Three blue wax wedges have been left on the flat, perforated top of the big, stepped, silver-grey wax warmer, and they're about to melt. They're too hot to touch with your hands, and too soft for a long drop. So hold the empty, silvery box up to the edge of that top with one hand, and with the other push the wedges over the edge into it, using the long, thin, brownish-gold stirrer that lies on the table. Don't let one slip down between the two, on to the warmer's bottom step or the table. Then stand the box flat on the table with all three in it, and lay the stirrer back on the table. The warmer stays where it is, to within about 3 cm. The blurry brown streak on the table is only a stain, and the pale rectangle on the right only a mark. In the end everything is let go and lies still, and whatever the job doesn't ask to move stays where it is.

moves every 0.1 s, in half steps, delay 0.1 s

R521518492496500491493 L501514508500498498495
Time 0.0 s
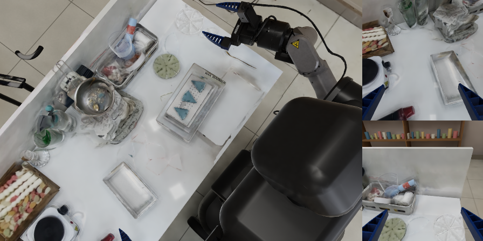C580 R523738373413526541543503590102e622729289 L443743203462559571588500547102e533717150

R540536484490500479493 L503526518497494496495
R567556475486500466485 L506542531497492494490e516496499
R580566471484500460488e562466507 L507552537495492495492e516496501
R588572469482500459482e561464509 L513564538492492491487
R587576463482500457488 L510564545495490493491
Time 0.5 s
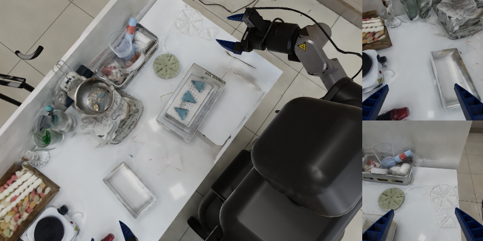C580 R539753367424555535544503590080e630725290 L444754209459564565584498554087e536719153

R585574464482500457482 L509564549497490493486
R585572464482500459488 L509564549497488493490
R585572464482500459482 L507562550495488493486e502516522
R585574464480500457488 L509562549495490493491e497512517
R583572464480498459483e534460542 L510556543495494493488
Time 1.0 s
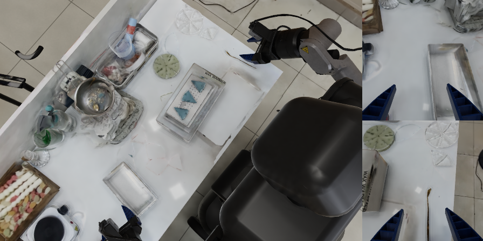C580 R561772358451584524546501589053e638718294 L445771220457570557577496564066e538724160

R581570467482498461488e535454548 L509552539497492493492
R570558471486498466488 L506538531497492494493
R551544476487500474494 L507530525499494496500e489498494
R522522490494500487500e509480525 L503514514e488490480
R506506497e511482516 L506508501
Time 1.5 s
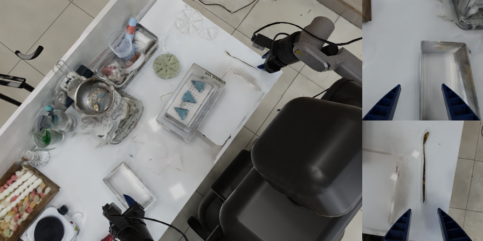C580 R575784352473595514546500589037e642712301 L447779227456572553573494568057e537727163

hold
R502502498
hold
hold
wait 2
R496520501500502500493 L495522507500500500478
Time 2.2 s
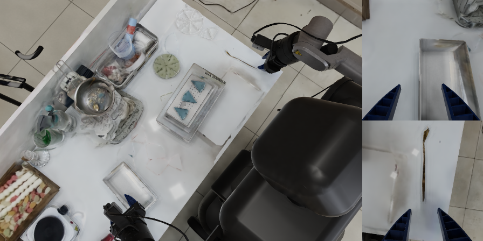C580 R576784352474596513545500589037e643711303 L447780227456573553573494568057e536727163

R493538503500504500493 L490542514500498500478
R488552500498504502489e491506508 L489550516500498500477
R486556503500504502493e490506510 L489550516500500500488e473502497
R494550503500502498491 L488546514500500500487e469498487
R490542502498502500495 L492542512500502500492
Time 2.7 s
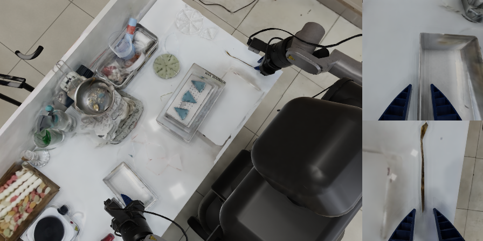C580 R574794353474596514548500588023e641712304 L445790229456573552572495569024e534728164

R492522501 L496522509502500500495
R496508499 L496506503
L496498503
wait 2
R496508501502502500495 L498498500500500500495
R492516501502502500495
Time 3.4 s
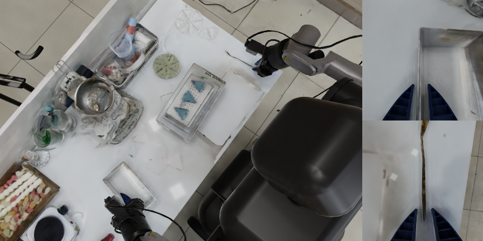C580 R573799354474596514549500587018e639714304 L444794230456573553573494569017e531728164

R494512499500500500482 L498500500500500500483
R498504500498500500484 L498500500500500500486
R500500500500500500495 Le492494487
Le492494487
hold
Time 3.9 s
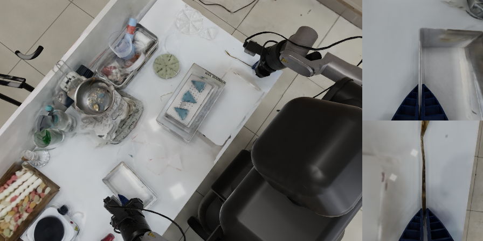C580 R572800354475596515549499587004e638716304 L443794231456573553572494569002e530728163

hold
hold
hold
R495478497496500503496 L503472506498504500498
R491454496494500503496 L506444511498508500498
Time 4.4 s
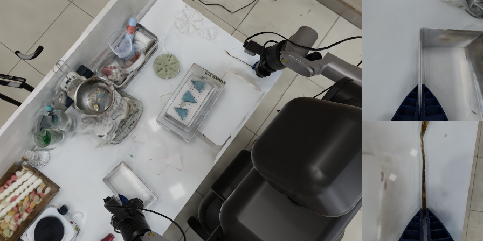C580 R572799352474596513549502587004e639714305 L444793231457574552573494568002e528727162

R490426500495500505496 L512432532496524501498
R483412497491498506496 L521442549491536498498
R474414491483498509496e518448556 L528448564489546498498
R463418489478496514496e514444563 L531454569489548498498
R459428485475496517496 L531458569489548498498
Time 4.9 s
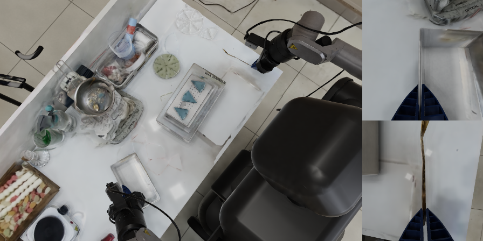C580 R565780347466594498547519586004e641707312 L451780242477579557590496542002e514724159

R454434480471496520496 L532458571489550498498
R449438477469498520496e488470547 L531460569489550498498
R447440479467498520496e487466551 L531464569489548496498
R451454479467496518496 L531470569489548496498e387464548
R451464475467496518497 L529472570489550498498e388456555
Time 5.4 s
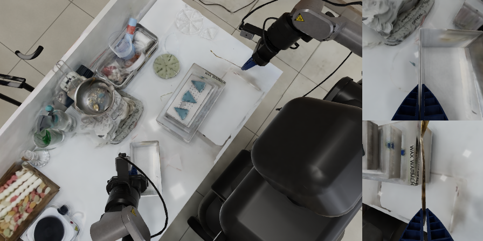C580 R554766340451583472539549577004e639701322 L459772257502584554600494505002e492722167

R446478471467498520497e469504528 L528478564487550498498
R445488469465498521497e466506527 L531480566489548498498
R454500474466498516497 L531482567489546498498e428464593
R452500474469498518497 L533484567489546496498e433456598
R459500477476498515497e462514515 L520486551491538498498
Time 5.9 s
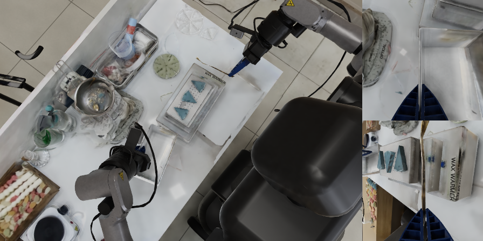C580 R540761331438558447525579556004e630705328 L469767275527589536590489459002e471713186

R468500484481498510497e473500519 L516488540494526499498
R489502496493498503497 L510494521496512499498
L503496507e487484508
Le491486496
hold
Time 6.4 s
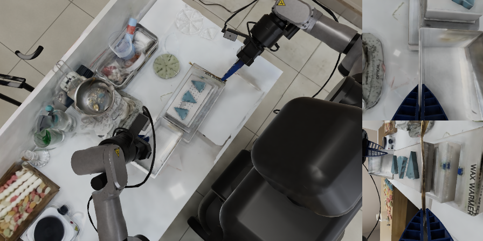C580 R536761329436550442521584550004e625707329 L471766280532590530585487449002e466709197

hold
hold
R493502495500498500497 L503500507
R490506488500496498497 L508500513
R487506482 L513500516
R487502482e501484514 L513500516e482474503
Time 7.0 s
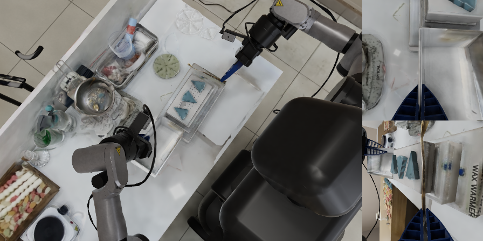C580 R535762328438551441521584550004e625707330 L472766281532590530585486449002e465708198

R487500482e503480516 L513500514e478466502
R495504483 L506500509
R496502489 L505500505
R499502496 L503500504
hold
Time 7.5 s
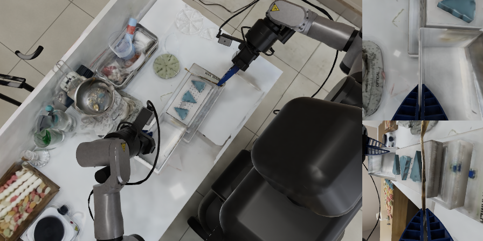C580 R532762324438551440520584550004e625705331 L474766284532590530585487449002e463704200

hold
R491502485
R482502471
R470500449
R464500438
R461498430
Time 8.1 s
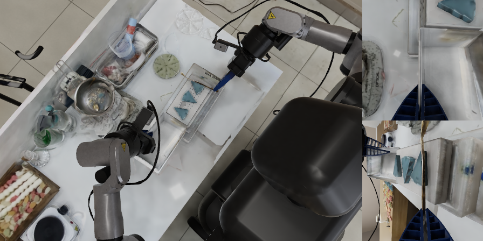C580 R527762317438552441521584551004e625707330 L474766284532590530585487449002e463704200

R461500432
R459498430
R457496431
R459494430
R459496432
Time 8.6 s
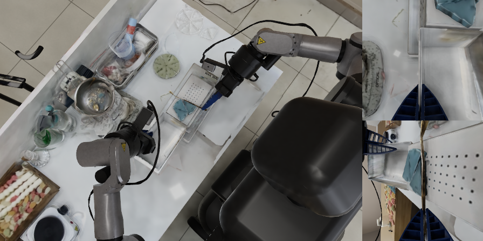C580 R517763301438552441522584551004e622711328 L474766284532590530585487449002e463704200

R459496434
R459494434
R465490443
R471484453
R483488475
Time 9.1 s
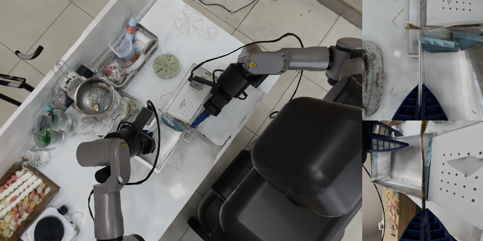C580 R508762287438552441522584550003e617714327 L474766284532590530585487449002e463704199

R494494489
hold
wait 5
R515494524 L497504494506500499498
R531490547 L494508491509500496498
R552500584513502494497 L490514481511500492498
